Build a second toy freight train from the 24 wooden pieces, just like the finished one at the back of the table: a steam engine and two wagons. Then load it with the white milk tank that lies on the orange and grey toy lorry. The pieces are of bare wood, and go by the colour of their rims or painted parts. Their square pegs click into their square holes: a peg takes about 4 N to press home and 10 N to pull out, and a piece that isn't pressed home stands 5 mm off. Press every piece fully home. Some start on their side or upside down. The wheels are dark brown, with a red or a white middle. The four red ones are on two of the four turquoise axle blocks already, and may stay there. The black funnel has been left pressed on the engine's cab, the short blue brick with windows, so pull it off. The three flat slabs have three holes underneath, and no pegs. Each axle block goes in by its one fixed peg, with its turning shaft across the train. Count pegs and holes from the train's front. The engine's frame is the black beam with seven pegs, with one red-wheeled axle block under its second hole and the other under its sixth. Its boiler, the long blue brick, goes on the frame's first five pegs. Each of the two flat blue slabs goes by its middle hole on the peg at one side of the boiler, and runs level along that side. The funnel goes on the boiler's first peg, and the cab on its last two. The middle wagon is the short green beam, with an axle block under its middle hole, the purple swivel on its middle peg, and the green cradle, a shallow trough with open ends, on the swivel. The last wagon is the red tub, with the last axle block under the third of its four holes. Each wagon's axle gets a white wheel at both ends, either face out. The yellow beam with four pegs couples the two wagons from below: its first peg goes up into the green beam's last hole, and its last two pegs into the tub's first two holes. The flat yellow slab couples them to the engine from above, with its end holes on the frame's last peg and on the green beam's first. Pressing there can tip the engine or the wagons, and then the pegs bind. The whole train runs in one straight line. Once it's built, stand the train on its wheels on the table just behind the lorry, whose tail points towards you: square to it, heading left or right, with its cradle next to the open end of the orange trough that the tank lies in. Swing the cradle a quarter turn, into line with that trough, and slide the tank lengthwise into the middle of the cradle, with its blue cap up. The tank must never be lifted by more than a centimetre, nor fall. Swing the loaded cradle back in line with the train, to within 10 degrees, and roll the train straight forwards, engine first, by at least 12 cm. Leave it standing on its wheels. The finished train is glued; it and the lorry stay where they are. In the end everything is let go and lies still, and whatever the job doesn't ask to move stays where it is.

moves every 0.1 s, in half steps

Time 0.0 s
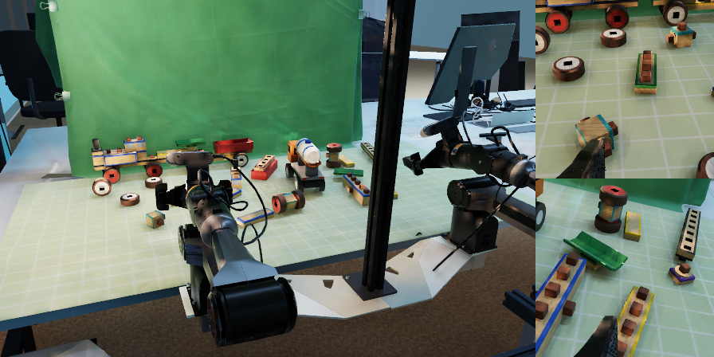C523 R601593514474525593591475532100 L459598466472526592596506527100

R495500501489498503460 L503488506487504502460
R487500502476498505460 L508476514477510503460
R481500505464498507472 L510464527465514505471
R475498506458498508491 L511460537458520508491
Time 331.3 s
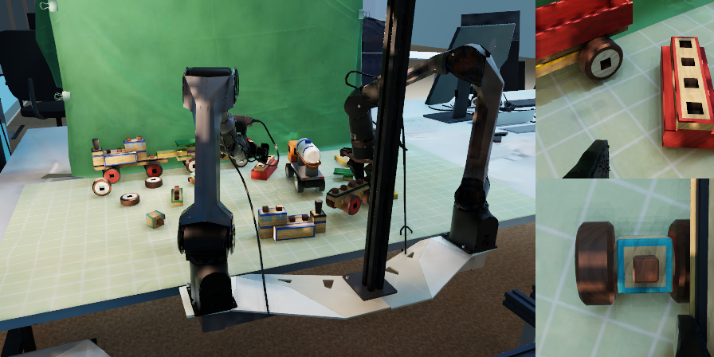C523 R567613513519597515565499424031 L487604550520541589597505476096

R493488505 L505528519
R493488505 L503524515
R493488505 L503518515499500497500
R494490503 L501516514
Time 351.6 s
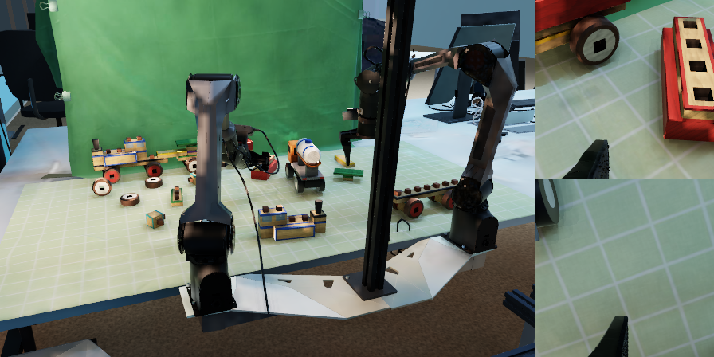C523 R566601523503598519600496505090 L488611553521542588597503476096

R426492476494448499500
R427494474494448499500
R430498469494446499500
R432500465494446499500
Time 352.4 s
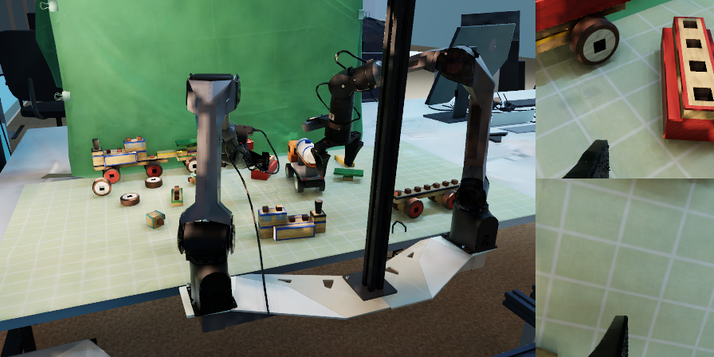C523 R545604514498599514580493559090 L488611553521542588597503476096

R440510449493446496500
R441510447493446496500
R443510443493446496500
R444510442493448496500
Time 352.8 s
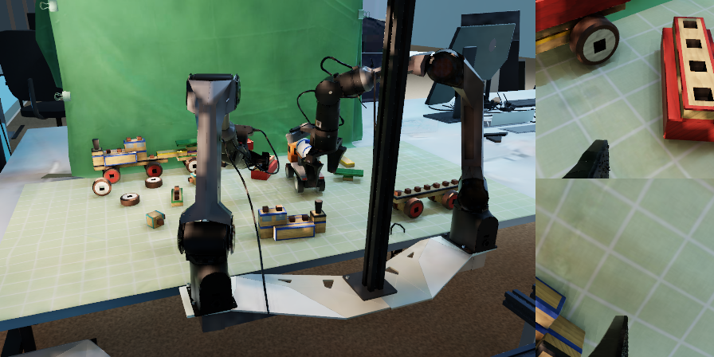C523 R536607507498599510560493580090 L488611553521542588597503476096

R446512438492448498500
R447512437492448498500
R450512434492446498500
R450512431494446499500
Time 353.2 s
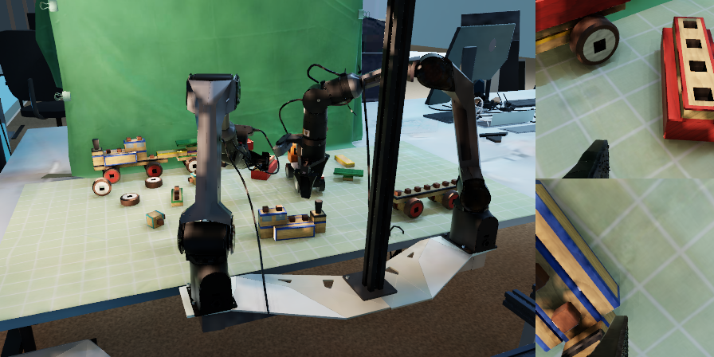C523 R528611498498600507534494594090 L488611553521542588597503476096

R453512429495446497500
R453512429494448499500
R467506449496464500500
R474504453494468499500
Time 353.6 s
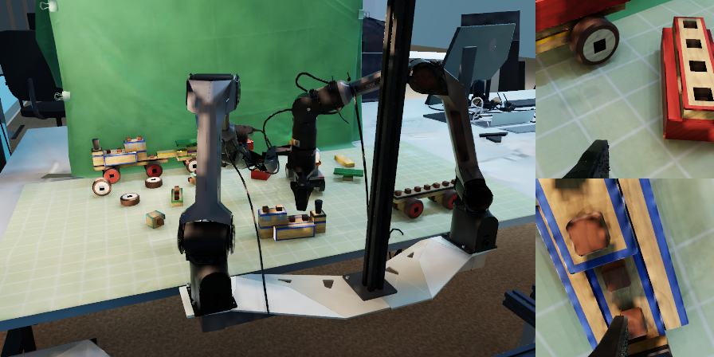C523 R522614489498600505509496599090 L488611553521542588597503476096

R477502456496470500500
R475502455496470500500
R480500458496476500500
R484500463496480500500
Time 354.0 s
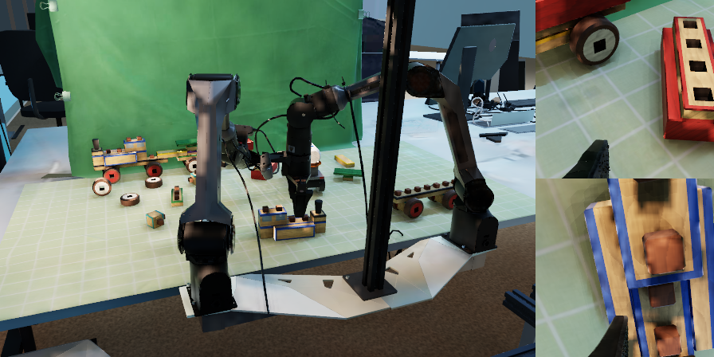C523 R518616484499600504495496600090 L488611553521542588597503476096

R489498468496484500500
R489496471496484500500
R490496473496486500500
R490496473495486501500
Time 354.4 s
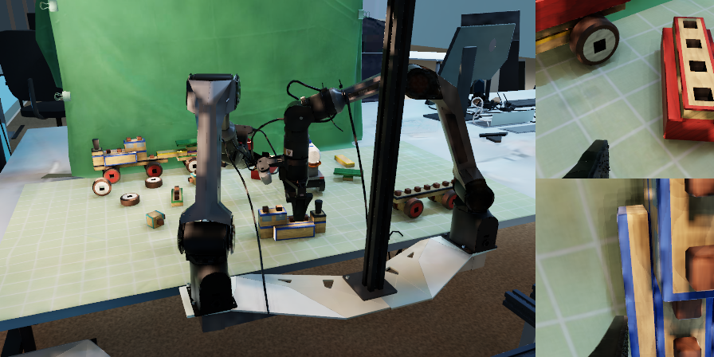C523 R517617481499600503488497599090 L488611553521542588597503476096

R490496473496486500500
R492494474496488500500
R493492480496492502500
R496492484496496502500
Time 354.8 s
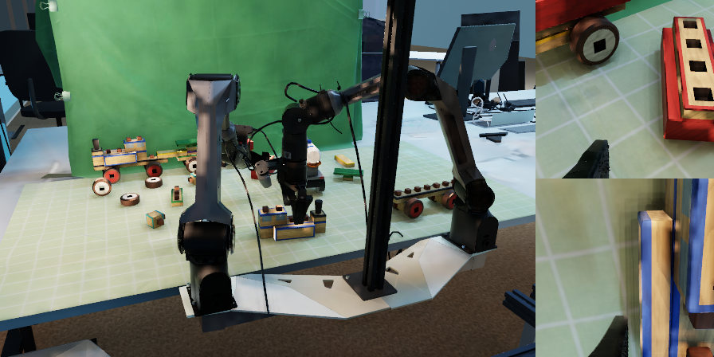C523 R516618479499600502483498598090 L488611553521542588597503476096

R498492487
R498492487
R498492487
R500490488
R500490488
R500492488
R499492490
R497492489
R500492488
R500492488
R500492488
R497508485
R496520484
R494528483
R496522484
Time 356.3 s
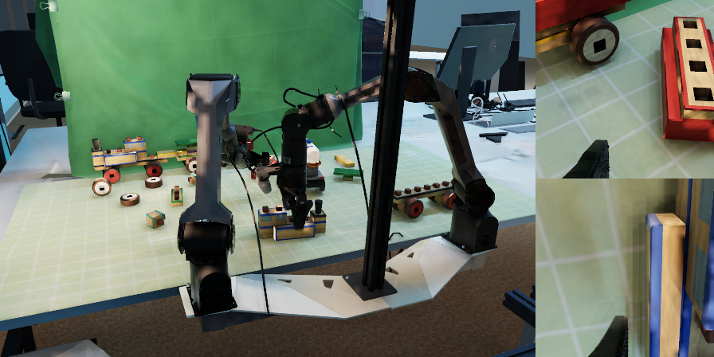C523 R516621478500600502482498598090 L488611553521542588597503476096

R495518485
R495514488
R495516488
R495516488
